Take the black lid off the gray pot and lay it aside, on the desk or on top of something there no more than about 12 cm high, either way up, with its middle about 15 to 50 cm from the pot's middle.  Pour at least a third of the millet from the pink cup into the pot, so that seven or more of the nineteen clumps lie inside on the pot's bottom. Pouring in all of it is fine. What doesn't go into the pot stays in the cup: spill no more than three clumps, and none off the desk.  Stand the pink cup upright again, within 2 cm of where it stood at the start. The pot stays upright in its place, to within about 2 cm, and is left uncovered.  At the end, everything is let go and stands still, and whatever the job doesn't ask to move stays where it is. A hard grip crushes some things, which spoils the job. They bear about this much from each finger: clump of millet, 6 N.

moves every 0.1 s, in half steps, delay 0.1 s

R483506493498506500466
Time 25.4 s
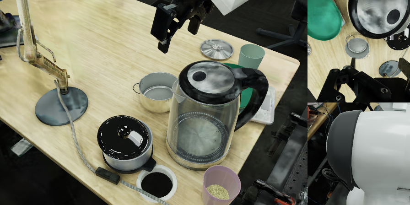C548 R513588367486598511431498428089e629489316

R466512484496514499466
R447522476494518501470
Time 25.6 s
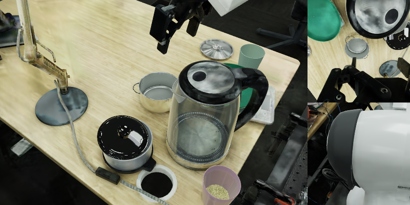C548 R512588366486598510428497430080e628489317

R443524476494520501480
R448528474496520499490
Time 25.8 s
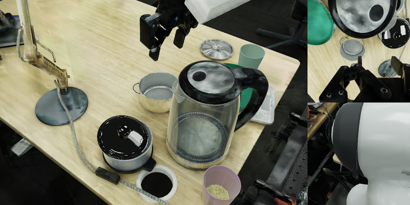C548 R506591363487599509424495436060e623489319

R448528472496520499500
R452530471496522499500
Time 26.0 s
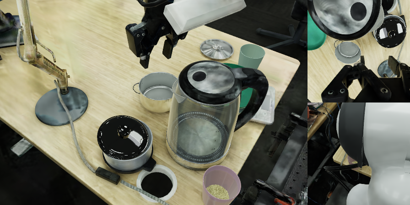C548 R501594359488599508419494442055e618490322

R456534474494520499500
R459538470496520499500
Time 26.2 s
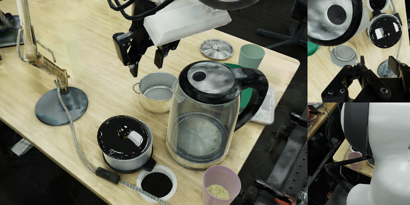C548 R497597356489599506415493448055e613490324

R459540468496520501500
R465544467496518499500
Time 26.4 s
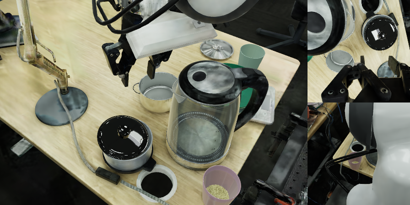C548 R492602353489599505411493455055e608491326

R471544470496516499500
R480526486500510500500
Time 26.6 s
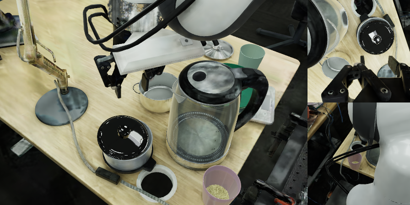C548 R489606349490599504408492461055e604493328

R486524487500508500500
R490524486500508500500
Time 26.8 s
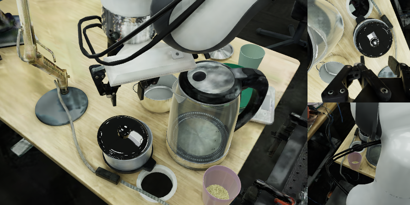C548 R488609348490599504407492464055e601494329

R489530484498506500500
R490524490500506502500
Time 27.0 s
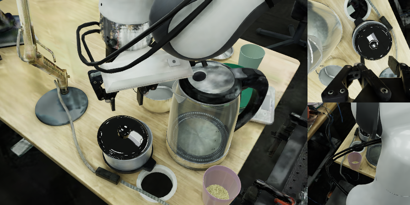C548 R487612346491599504406492467055e599494330

R492514497
R494514497500502500500
